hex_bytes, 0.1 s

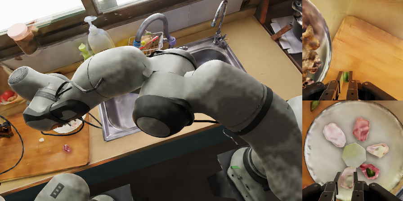R -468 755 292, -5 100 -5, 61 7 79, 26. L -788 779 247, -8 99 11, 81 0 58, 15. Camera 807, -11 89 44, 99 12 0

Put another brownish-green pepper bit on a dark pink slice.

7E481B784800800800A258087F77FA800800800FFF
